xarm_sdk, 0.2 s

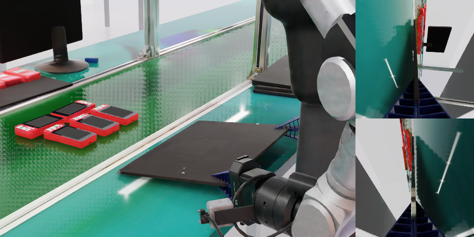R 113 -136 39, 92 37 -13, -14 0 -99, 3. L 132 163 38, 92 -38 -13, 14 -1 99, 3. Camera -285 1048 519, 46 -82 -35, -87 -49 0
right.set_servo_cartesian([113.2, -136.3, 39.3, -97.7, 3.0, -68.4])
right.set_gripper_position(27)
left.set_servo_cartesian([131.6, 162.6, 37.9, 97.6, 2.5, 68.0])
left.set_gripper_position(27)

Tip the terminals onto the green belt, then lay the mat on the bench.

right.set_servo_cartesian([113.2, -136.5, 39.0, -97.8, 3.1, -68.5])
right.set_gripper_position(0)
left.set_servo_cartesian([130.4, 162.1, 36.6, 98.0, 2.8, 68.2])
left.set_gripper_position(0)
